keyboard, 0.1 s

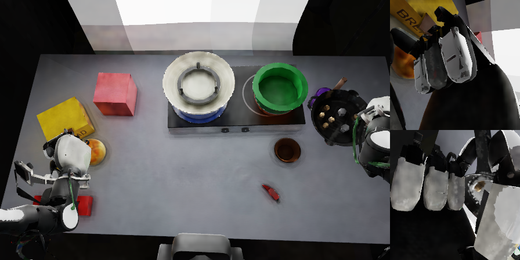R 440 709 241, -3 100 1, -48 -1 -88, 15, tips 44 92 64, 46 50 70, 26 75 5, 39 74 -10, 51 73 -28. L -410 780 215, -56 82 13, 24 1 97, 0, tips 21 -84 72, 19 -57 73, 18 -73 13, 35 -73 3, 51 -72 -7. Camera 870, -3 93 36, 100 4 0

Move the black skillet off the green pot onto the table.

R> d6 f9 s4 x15
